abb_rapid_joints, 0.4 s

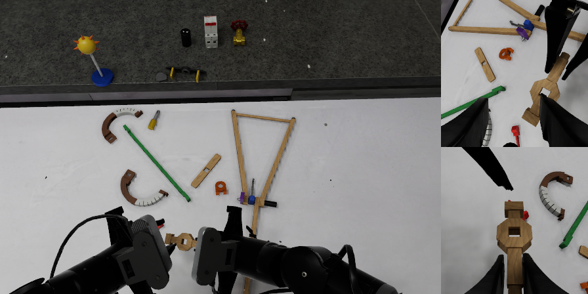R joints 52 81 -40 58 15 -84, 200 7 127, 30 68 -67, 95 -20 24, 11. L joints -50 63 -38 9 25 19, 206 72 187, 53 -49 -69, -85 -34 -41, 42. Camera 91 -23 710, 48 -2 -88, -5 -100 0
T_ROB_R: MoveAbsJ [52.2,80.8,-40.3,58.4,14.9,-83.6], vmax, fine, tool0;
T_ROB_R: g_MoveTo 11.4;
T_ROB_L: MoveAbsJ [-50.4,63.2,-38.2,9.4,24.7,18.6], vmax, fine, tool0;
T_ROB_L: g_MoveTo 41.7;

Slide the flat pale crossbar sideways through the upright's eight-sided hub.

T_ROB_R: MoveAbsJ [59.1,84.3,-37.2,65.8,1.5,-75.9], vmax, fine, tool0;
T_ROB_R: g_MoveTo 0.0;
T_ROB_L: MoveAbsJ [-40.2,68.0,-40.2,4.1,28.8,21.1], vmax, fine, tool0;
T_ROB_L: g_MoveTo 41.3;
